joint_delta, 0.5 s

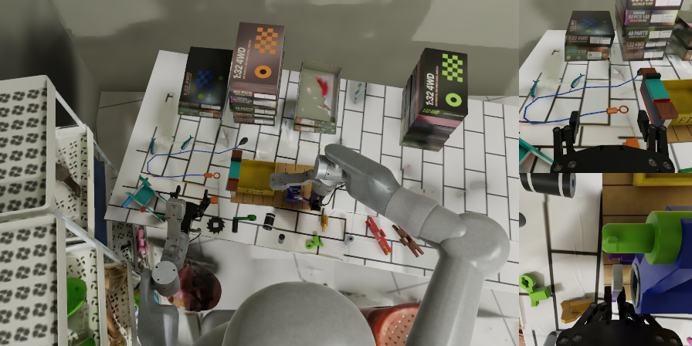R joints 87 26 -110 -76 35 47 53, 468 -112 49, 1 8 -100, 100 -9 0, 6. L joints 22 8 -2 -121 -6 25 -8, 459 229 125, 96 -13 -27, -13 -99 0, 69. Camera 68 54 1236, 38 -1 -93, 2 -100 2

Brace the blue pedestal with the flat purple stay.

R517393448566472565548494
